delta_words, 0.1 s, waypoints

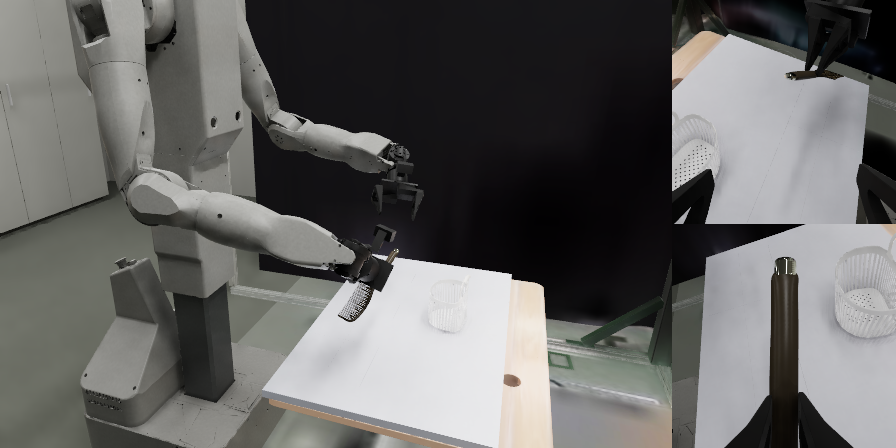R 100 520 1070, 34 54 77, 83 21 -52, 16. L 165 435 1274, -8 51 -86, -99 -16 0, 90. Base. Camera 715, 0 34 94, 100 0 0

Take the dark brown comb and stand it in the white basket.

R right 4 away 23 tipaway 2 ccw 4 tipright 2 close 16 L right 1 up 1 near 7 tipnear 1 cw 5 close 1 B500500500
